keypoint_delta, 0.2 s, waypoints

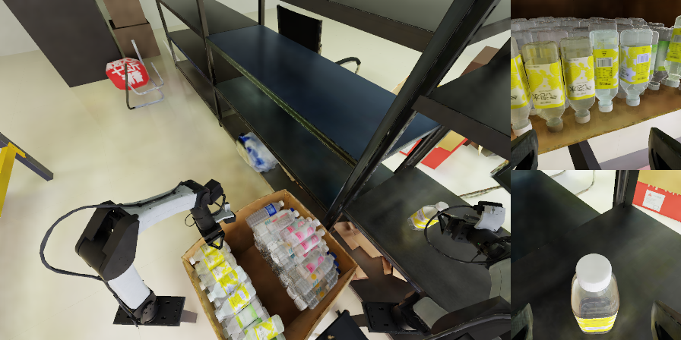R 639 605 288, 13 46 88, 99 0 -14, 78. L -152 742 264, 22 93 -31, 55 -38 -74, 72. Camera 791, 0 78 62, 100 1 0

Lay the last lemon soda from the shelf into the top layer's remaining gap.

R500500500495500500504501499 L500500500502498497497502504
